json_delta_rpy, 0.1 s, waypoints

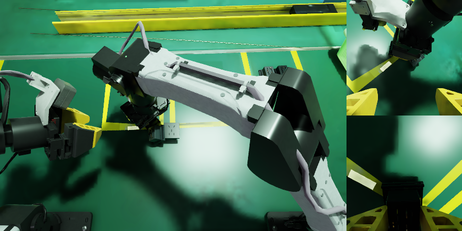R 271 81 43, 5 2 -100, 63 -78 2, 28. L 204 190 157, 36 -70 -62, -63 -67 39, 57. Camera 52 13 563, 39 0 -92, 0 -100 0

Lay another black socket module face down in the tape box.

{"right": {"position": {"x": 10.0, "y": 0.0, "z": 40.0}, "rotation": {"roll": 2.0, "pitch": -1.3, "yaw": 0.0}, "grip": 0.00}, "left": {"position": {"x": 5.0, "y": -15.0, "z": 0.0}, "rotation": {"roll": 4.4, "pitch": -0.3, "yaw": -2.5}}}
